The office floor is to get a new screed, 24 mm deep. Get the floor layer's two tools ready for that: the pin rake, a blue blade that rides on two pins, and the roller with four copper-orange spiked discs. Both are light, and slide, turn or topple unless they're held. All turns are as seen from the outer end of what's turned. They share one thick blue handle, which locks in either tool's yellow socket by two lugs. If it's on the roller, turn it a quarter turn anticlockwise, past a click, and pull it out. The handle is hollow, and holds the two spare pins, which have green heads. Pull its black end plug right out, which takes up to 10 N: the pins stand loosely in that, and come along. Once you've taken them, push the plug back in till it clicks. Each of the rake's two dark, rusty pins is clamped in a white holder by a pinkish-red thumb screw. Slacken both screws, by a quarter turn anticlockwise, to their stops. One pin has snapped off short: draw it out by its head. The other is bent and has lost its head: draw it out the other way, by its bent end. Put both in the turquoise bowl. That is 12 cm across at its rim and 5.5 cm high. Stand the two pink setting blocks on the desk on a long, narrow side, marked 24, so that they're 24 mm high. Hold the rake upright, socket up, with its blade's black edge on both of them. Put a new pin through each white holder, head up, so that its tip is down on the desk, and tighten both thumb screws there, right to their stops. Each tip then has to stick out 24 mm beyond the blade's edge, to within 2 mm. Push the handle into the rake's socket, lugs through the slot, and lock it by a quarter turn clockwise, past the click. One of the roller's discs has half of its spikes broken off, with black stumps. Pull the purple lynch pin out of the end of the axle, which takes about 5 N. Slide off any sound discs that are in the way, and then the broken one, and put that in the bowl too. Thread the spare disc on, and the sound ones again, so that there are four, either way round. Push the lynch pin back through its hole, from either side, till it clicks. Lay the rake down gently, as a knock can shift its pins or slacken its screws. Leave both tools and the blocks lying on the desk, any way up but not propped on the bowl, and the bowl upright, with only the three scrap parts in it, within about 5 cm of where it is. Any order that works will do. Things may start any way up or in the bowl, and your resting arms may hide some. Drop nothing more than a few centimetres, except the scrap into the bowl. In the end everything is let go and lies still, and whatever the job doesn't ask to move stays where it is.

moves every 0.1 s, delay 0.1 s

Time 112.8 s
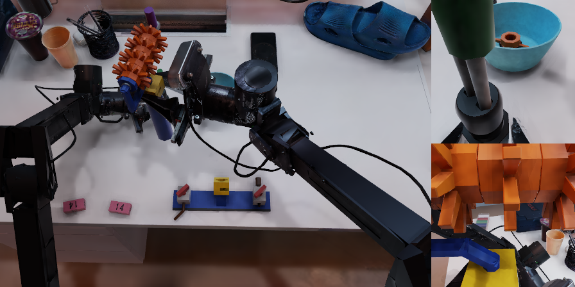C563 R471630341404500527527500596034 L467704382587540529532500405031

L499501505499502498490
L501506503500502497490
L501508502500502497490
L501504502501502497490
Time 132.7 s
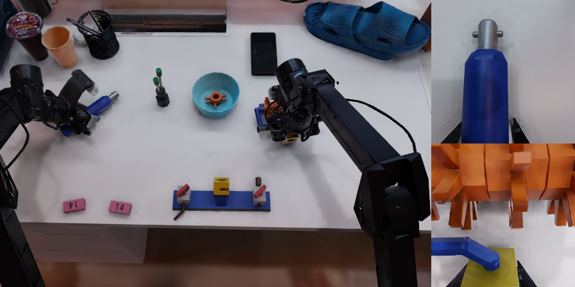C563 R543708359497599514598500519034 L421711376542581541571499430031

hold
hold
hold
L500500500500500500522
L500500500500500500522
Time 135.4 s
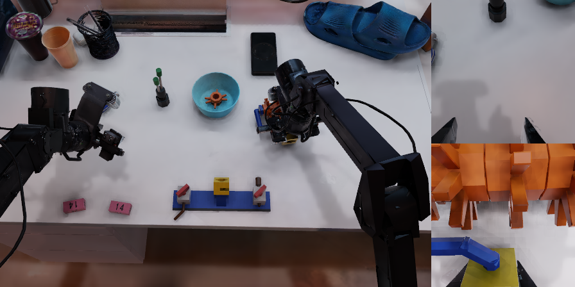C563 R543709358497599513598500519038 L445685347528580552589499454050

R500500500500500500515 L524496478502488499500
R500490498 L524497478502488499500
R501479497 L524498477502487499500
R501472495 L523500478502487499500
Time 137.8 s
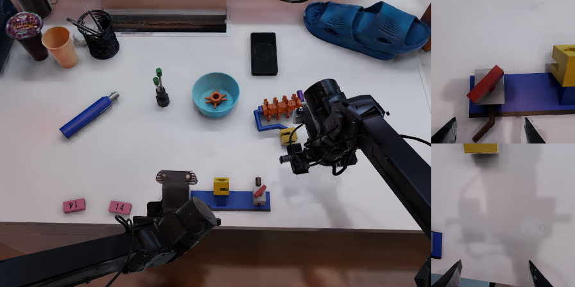C563 R551689331497599514598500519053 L482702314502578562600500497050

L498499503502498500500
L497499503
L497499502
L497499502
L498499502
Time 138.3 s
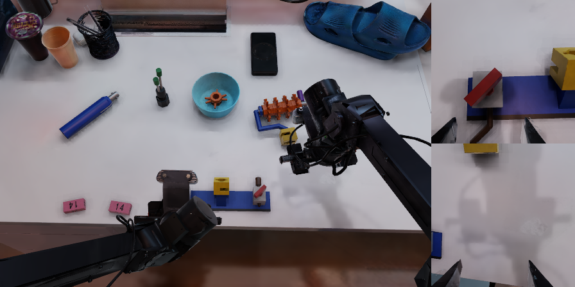C563 R551689331497599514598500519053 L482702314502578563600500498050

L499499501
hold
hold
hold
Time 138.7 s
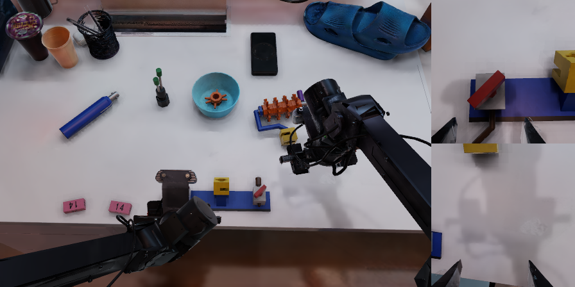C563 R551689331497599514598500519053 L482702315501577564600500499050

L499509508
L499518516501499500500
L500519517
L503514513
L504508508
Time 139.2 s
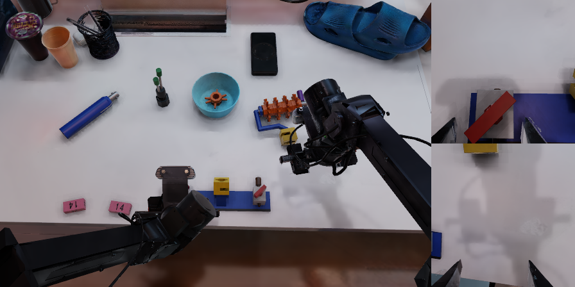C563 R551689331497599514598500519053 L480708320499576564600501502050

L503506504
L502503502500502499466
L502502500499502499466
L502501499499501500478
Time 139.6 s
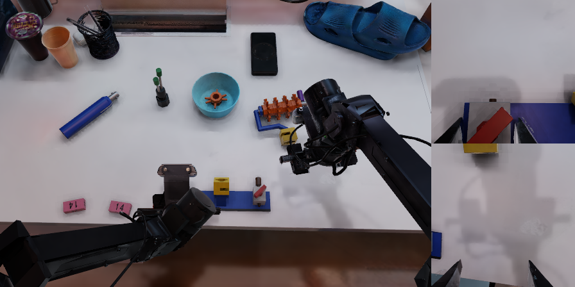C563 R551689331497599514598500519053 L481709321500576565600499500027

L501501499499501500491
L501501499499501500490
L501501499499501500490
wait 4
L501485499500501500490
L502470498501502500490
L501468500
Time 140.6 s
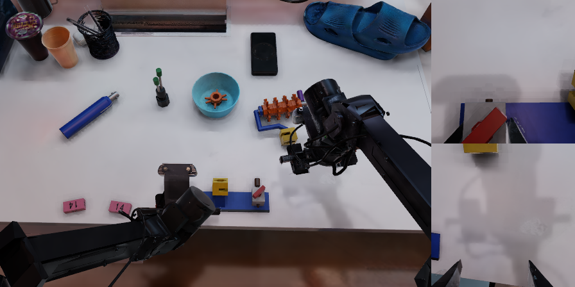C563 R551689331497599514598500519053 L480707320500578562600502498027

L508467508509506496490
L510468511514511495490
R496494497495504506500 L513468513517514494490
R492487495491507512500 L516467515518515494490
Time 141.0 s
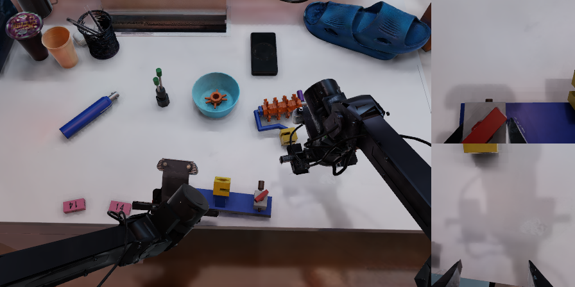C563 R551688331496599512598502518053 L483698321510572568599501484027

R488483494489510516500 L516467516518515494490
R487485492487510517500 L516466515519515493490
R486485491487510517500 L516466515519515492490
R486485492487509517500 L517464514519516492490
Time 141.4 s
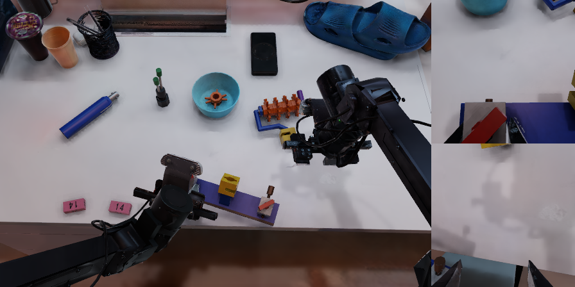C563 R548681329477597501597523504053 L487692324528560575593501464027

R486484492487509517500 L517463514519516492490
R486484492487510518500 L517462513519516492490
R486483492486510518500 L517462512518516492490
R486482493487510518500 L516461511519516492490
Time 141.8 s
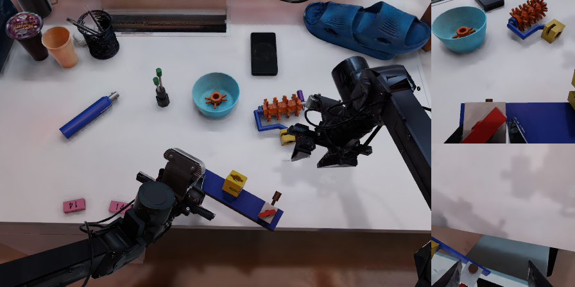C563 R544675327457590492590542488053 L491685327546546576584505446027

R485482493487509518500 L516460511519517491490
R485481493487509518500 L516461510519517492490
R485481494487510518500 L516462509518517492490
R486481494487510518500 L516462508519517492490
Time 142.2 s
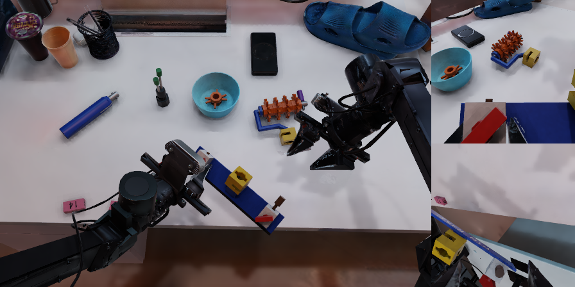C563 R540669325441580487580554473053 L495678330561533572574510433027

R485480495487510519500 L516460508519518492490
R486480494487510519500 L515458508520518492490
R486479494487510519500 L515458507519518492490
R486478495487510519500 L514460506519517492490
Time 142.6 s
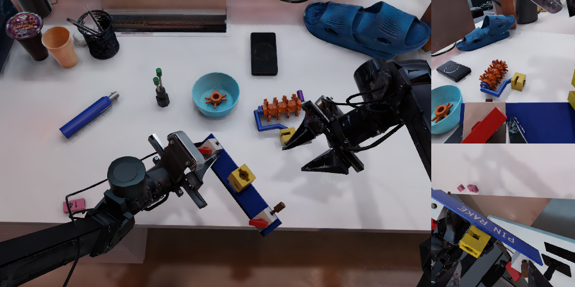C563 R536664323425564485563563455053 L499670333577518561559518421027

R486477495487510519500 L514461505519517493490
R487477495488510519500 L513462505519518493490
R487476496488510519500 L512462504519518493490
R487475497488510520500 L511464503518517494490
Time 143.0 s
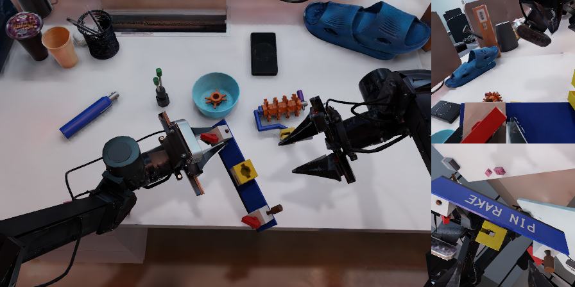C563 R531656321410542487540566437053 L505661336590502543540531414027

R487476498488510520500 L511465503518517494490
R488475498489510520500 L510466503518517494490
R484480499492508516500 L508470503516515495490
R481485501494504511500 L506473501513512495490
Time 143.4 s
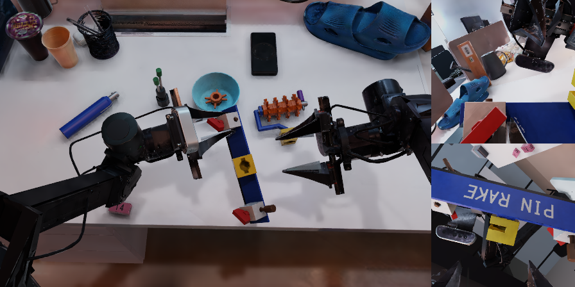C563 R527650319403523496518563424053 L509652338597491522523544413027

R481489502496502508500 L505478501511509496490
R486492501497501507500 L504481501508506496490
R492493501498500505500 L503482502507505497490
R496494501500499503500 L502483502507505497490
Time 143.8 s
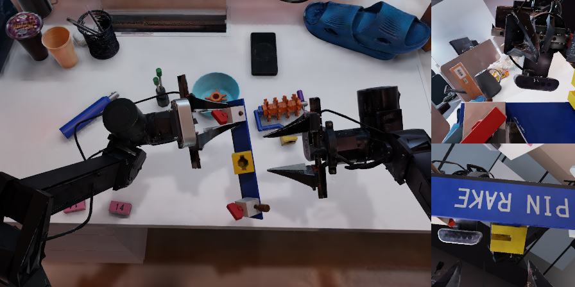C563 R522648319401517499511561421053 L511648338599487509515552416027

R499496499 L502483502506505497490
R499497499 L502484502506504497490
R499497499 L502484503506504497490
R499497499 L502485503505503497490
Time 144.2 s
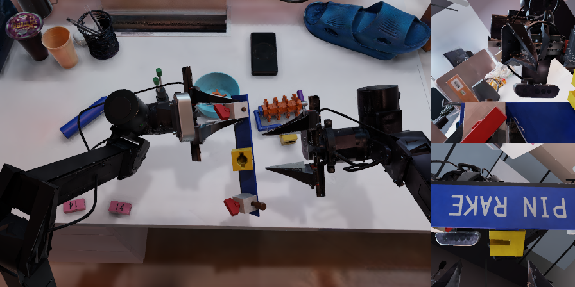C563 R522648320401516499511560421053 L512645339599486501509558419027

R499497499 L500488502503501497490
R499498500 L499490501502500497490
L499490501501499497490
L499490502
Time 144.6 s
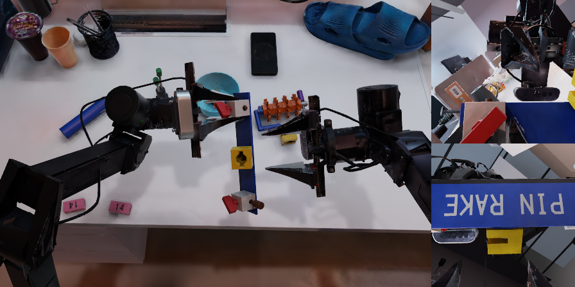C563 R521647319401515498511561421053 L512645339599485498507559420027

L499490503501498498490
L499492503501498498490
L499495502
L500496501
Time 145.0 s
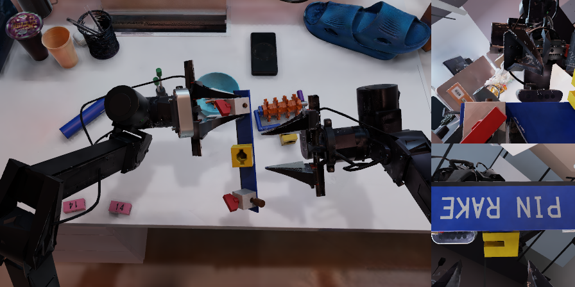C563 R521647319401515497511561422053 L512643340599483499509559420027

L500497500
hold
hold
hold
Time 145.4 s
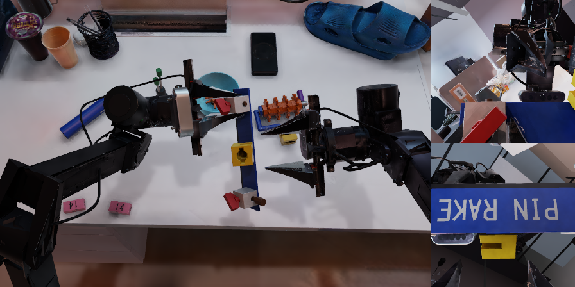C563 R521647319401515497511561422053 L512643340599483499510559420027

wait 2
R491503499
R481505499499501501500
R476506500
R477503503
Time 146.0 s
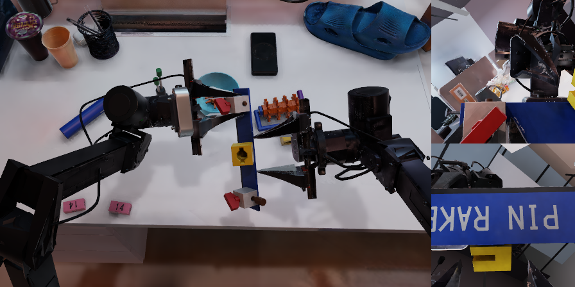C563 R517649318401514496512560421053 L512642340599483499510559420027

R482502503
R486503503
R492504504
R496504504
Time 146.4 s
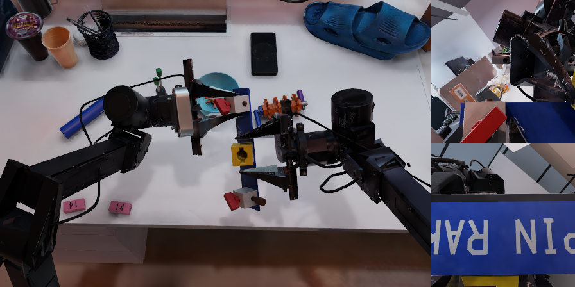C563 R510648318401513496511561422053 L512642340599483499510559420027

R499504503500502500471
R500504503500502500471
R500503503500502499482
R500502502500502499491
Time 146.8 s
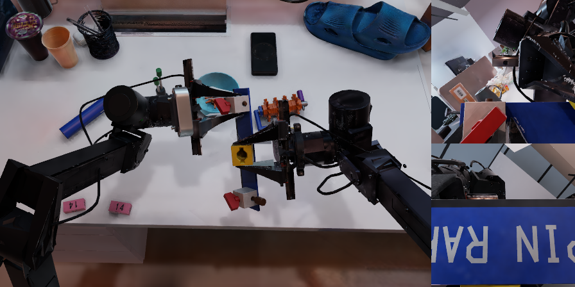C563 R509649318401513496511561422034 L512642340599483499510559420027

R500502502499502499491
R500502502500502499491
R501502502
R503502502
R503502502 L500500500500500500519
R502502502 L500500500500500500519
L500501500500500500513
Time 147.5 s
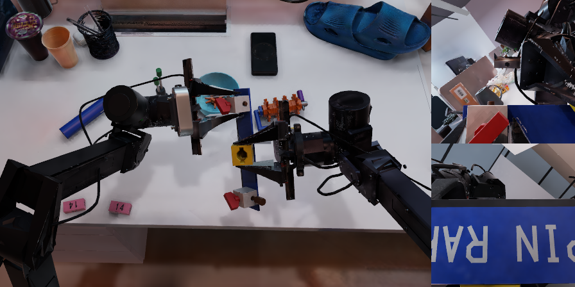C563 R510651320401515500509559420034 L512641340598482501511559420042

R501494497502497502490 L500504498
R500493497502497502490 L501505498
R500493496502497502490 L501505498
R500493496502497502490 L500504499
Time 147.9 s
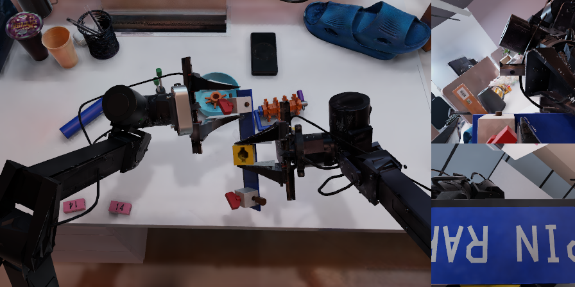C563 R510651320401515500509559420034 L512641340598482500511559420043

R500494498501498502490 L488506500
R500495499 L477507500
R515496500501504497490 L483510498506499503500
R530497501500509493490 L497512495511498504500
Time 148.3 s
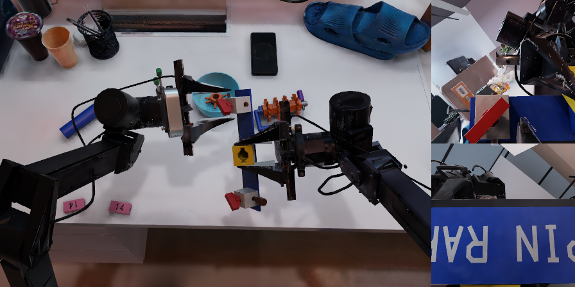C563 R511650319401514498510560421034 L507643340599483500510560421043

R534498501500510492490 L506512493512498505500
R527502514500511490490 L507513494514498505495
R522504525499511488490 L506514496515497506495
R517504527499510489490 L505512497514497505500
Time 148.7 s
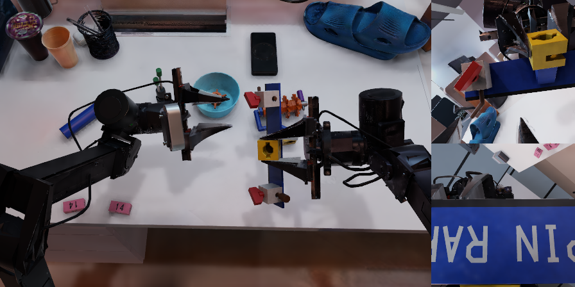C563 R521647322403523510506560420034 L507648338599489500508572431041

R512507530498509489490 L505511497513497505500
R507507534497508490490 L506512496513497505500
R506506538498508490490 L506513495513497505500
R503506538498506491490 L506513496514497505493
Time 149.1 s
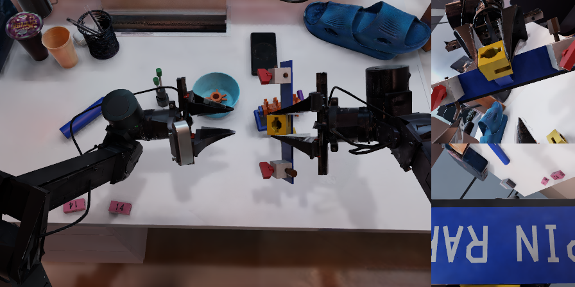C563 R526648336409536521505559419034 L509654337600496503505583445039

R499506536497505492490 L505512496514497505493
R498506531497504493490 L505511496512497504500
R498506523498503494490 L504508497509498503500
R499505511498502496490 L505510496512498504500
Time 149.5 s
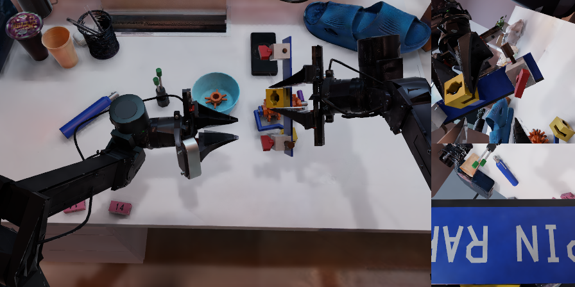C563 R525649349413543525505558418034 L511658335600500506502591458033

R500504503498501498490 L505512496514497505500
R500503499 L505512495513498505500
R500503500 L506509497509498504494
R500503500 L507505498507499503494
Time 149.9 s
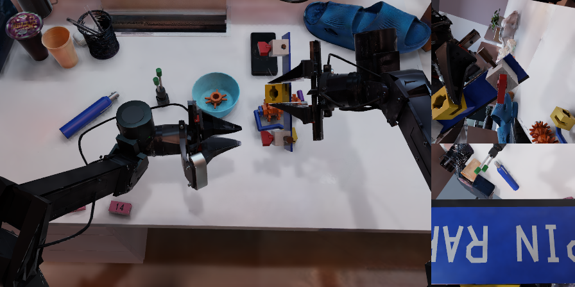C563 R525649350414545525506557418034 L513662334599505509498596471031

R500503500 L508504498506499502500
R500502500 L507504499505499502500
L507504499505499502500
L507505499504499502500
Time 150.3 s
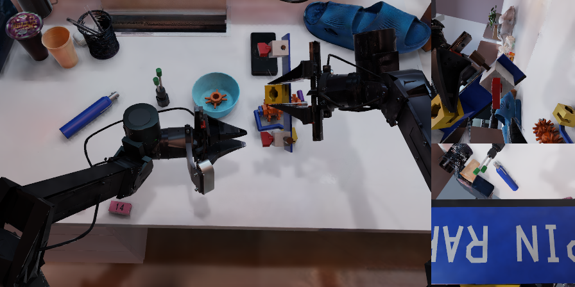C563 R525650350414545525506556417034 L515664334599507511496597478028

L505504499
L503503500
L501503500
L501503500
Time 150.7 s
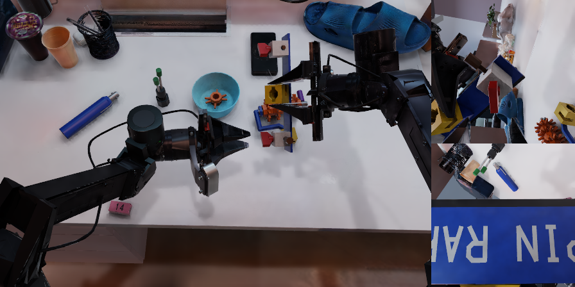C563 R525650350414545525506556417034 L516664334599507512495598480028

L501502500
L501502500
hold
hold
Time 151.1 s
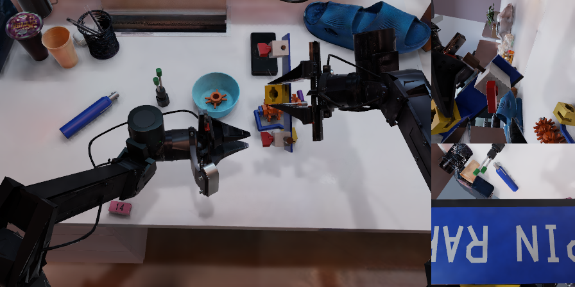C563 R525650350414545525506556417034 L516665334599508511495598480028

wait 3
L512499502
L524499504500501499500
L526499504
L522500504
L513498503
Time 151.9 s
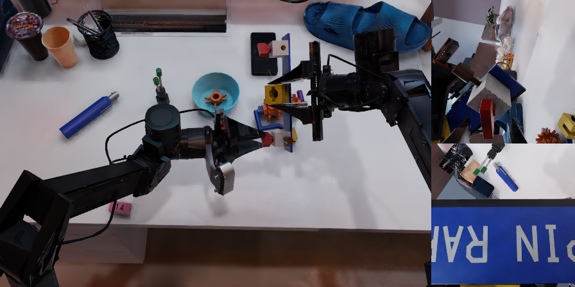C563 R525650350414545525506556417034 L524665334599507510495598480028

L508499502
L503499501499500500471
L501500501499500500471
L500500500499500500484
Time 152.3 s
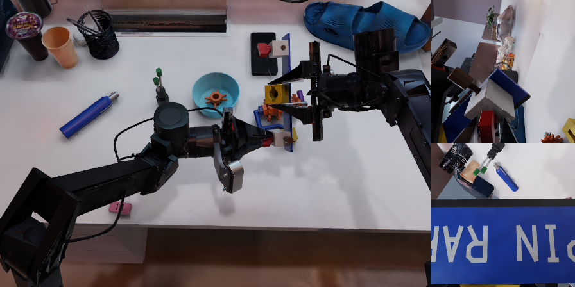C563 R525650350414545525506556417034 L527665335599507510495598480011

L500499500500500500489
L500499500500500500489
L500499500499500500489
L500499500480499498490
L500499500461498495490
L500499500450497494490
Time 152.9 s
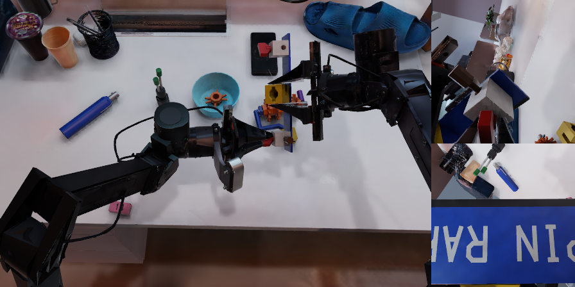C563 R525650350414545525506556417034 L527665335599508510496594467011

L500499500447497494490
L500498501446497494490
L500498501446496493490
L500498501446496493490
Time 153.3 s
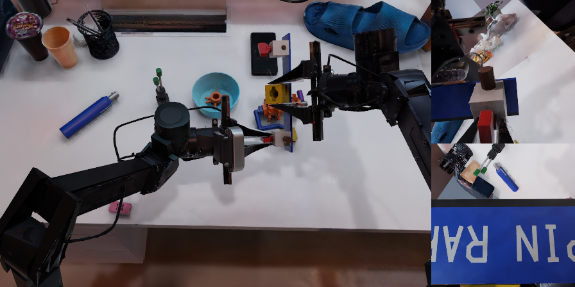C563 R526650350415545525505556417034 L527665335599508509504548412011

L500497501446496493490
L500497502446496493490
L500497502446496493490
L500497502466497495490
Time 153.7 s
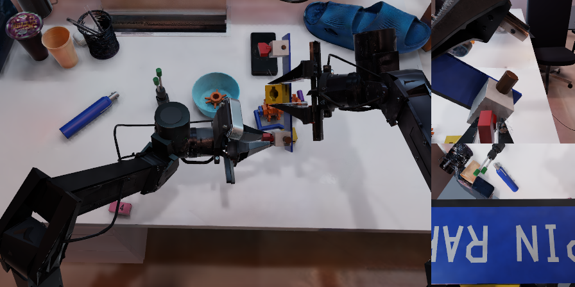C563 R526650350415545525506556417034 L527665334599508509509491401011

L499497503485498498490
L499497504496498499514
L499497503498498499514
L499497503500498499512
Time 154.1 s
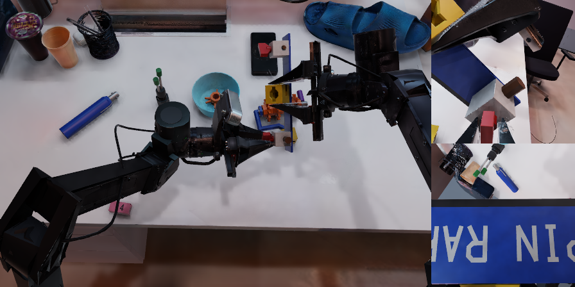C563 R525650350415546525506556417034 L527665335599508509511469406022

L499497502
L499497501
hold
hold
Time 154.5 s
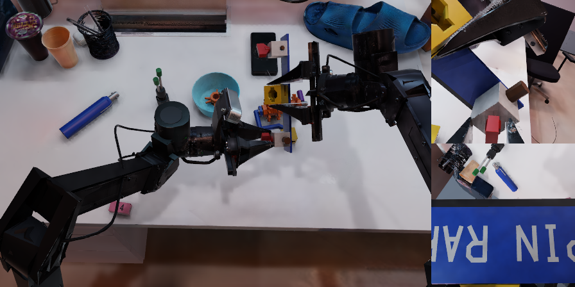C563 R525650349415546525506556417034 L527665335599507510512469406024

L489498499
L478498497
L481504498506497502500
L490511500511493504500
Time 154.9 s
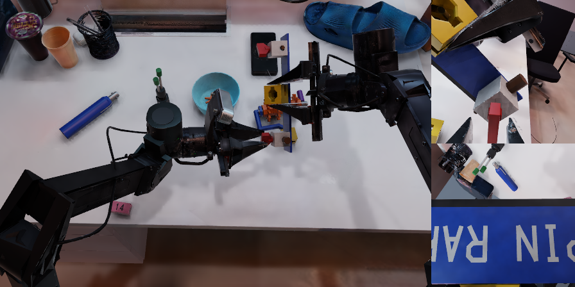C563 R525650349414545525506556417034 L523665335599507512513470406024

L496517500514491506505
L496517502515490506505
R499514507497505499490 L495514503516490505505
R499527514494510499490 L495513503516490505500
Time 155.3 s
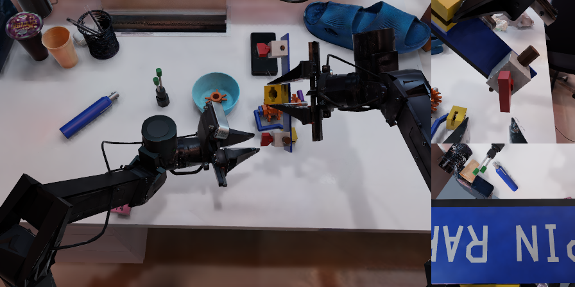C563 R525650350414545525505556417034 L520672336596511526527489404029

R500527514495511498490 L497509501511493504500
R500528517494512498490 L497509501511493504500
R499529519494513499490 L497512502512492504500
R500526516495511498490 L498510502510493503500
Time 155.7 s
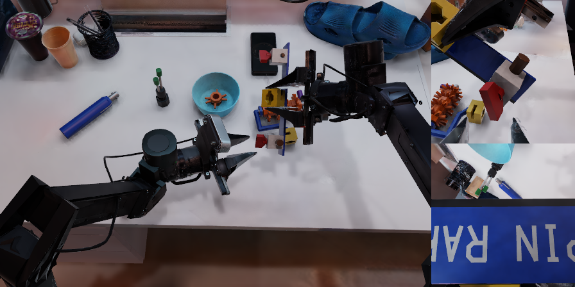C563 R525659354418548531496550413034 L518675336593512535535502406030

R501527516494511498490 L497511502510493503505
R500525516495511498490 L497512501510493504505
R500526516496512498490 L497513501509494504500
R501518510497508498490 L499508500506496503500
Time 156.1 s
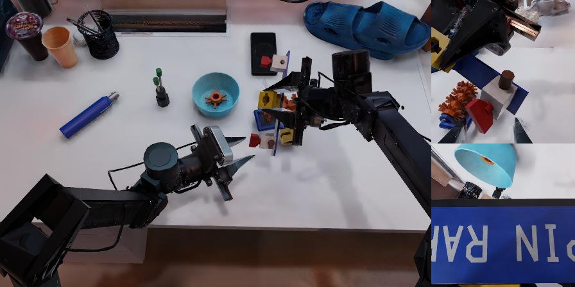C563 R524671359423552538485542411034 L517679337588510546544517412034

R501513510498507499490 L501505502504497502500
R501511510498507499490 L503505502503498502500
R502514510498507498490 L503507502503498502500
R502513508498506498490 L503505502503498501500
